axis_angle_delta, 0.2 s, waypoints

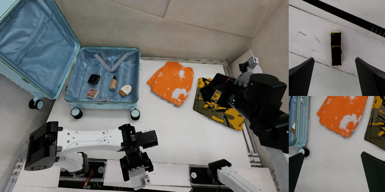R 249 -229 361, 88 18 -45, 4 -95 -31, 95. L 4 47 87, -54 -20 -82, -36 93 1, 68. Camera -91 23 840, 54 1 -84, 5 -100 2

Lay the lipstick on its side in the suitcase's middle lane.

right rotation: 0.43 -0.86 -0.26 0.1
left position: -0.1 0.0 0.1; rotation: 0.28 0.92 0.27 0.2; gripper: 6.8
